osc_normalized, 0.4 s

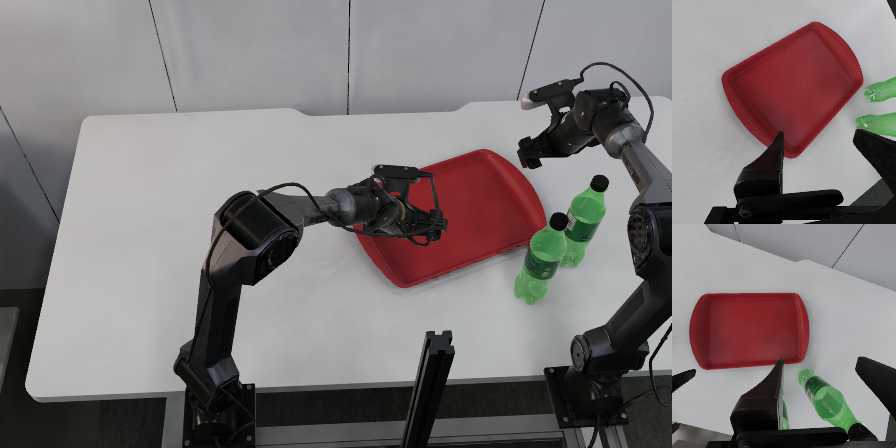R 374 -298 245, 42 3 -91, 28 -95 10, 90. L 301 -46 138, 38 -39 -84, -36 -90 25, 90. Camera -469 153 1216, 59 -5 -81, -7 -100 0

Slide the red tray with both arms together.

[0.377, -0.093, -0.540, -0.016, 0.315, 0.023, -0.58, 0.223, 0.289, -0.169, 0.247, 0.443, 0.528, -0.58]
